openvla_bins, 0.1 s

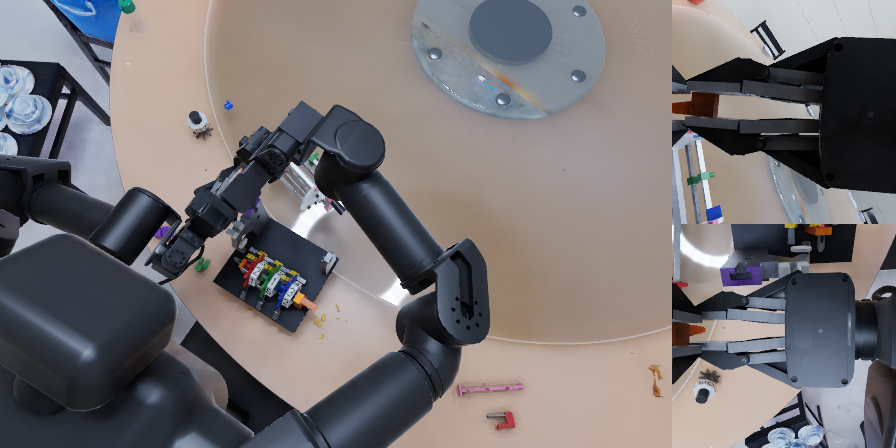R -171 -108 791, -52 11 85, -68 -64 -34, 18. L -191 -96 819, 46 -76 46, 72 62 31, 20. Camera 1010, 0 -30 -95

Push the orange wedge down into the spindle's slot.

128 128 128 128 128 128 0 126 132 126 128 128 128 48
